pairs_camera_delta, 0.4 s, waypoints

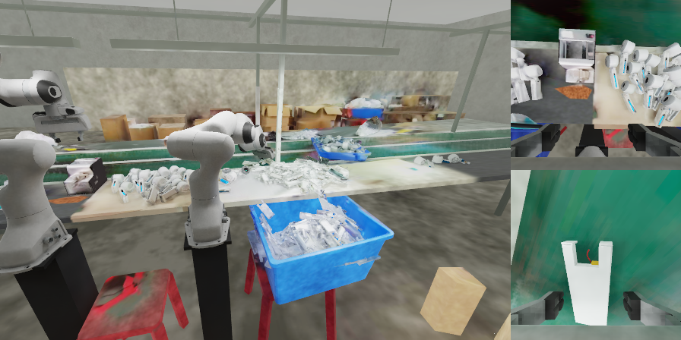R 76 -76 1662, 28 79 55, -70 -22 68, 66. L -854 -141 1008, 2 92 39, 97 -11 20, 78. Camera 559, 0 -93 -37

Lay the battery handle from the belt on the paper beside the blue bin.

R: position x=+2 y=+7 z=+3 rotation rx=+0.1 ry=+0.0 rz=+0.0 grip=-1 | L: grip=+1
